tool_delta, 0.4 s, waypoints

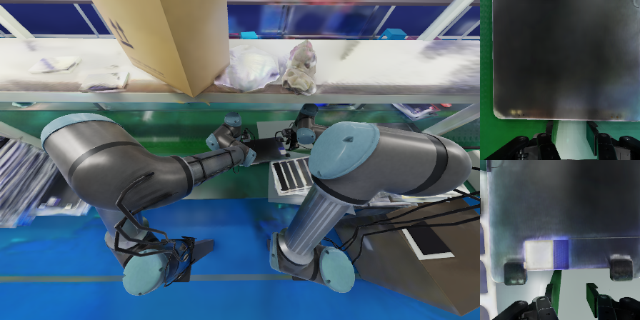R 333 752 510, 0 100 0, -16 0 99, 45. L -28 753 451, 0 100 0, 15 0 -99, 45. Camera 767, 0 88 47, 100 -1 0

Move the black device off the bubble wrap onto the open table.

R510499502500500500499 L509500499500500500501
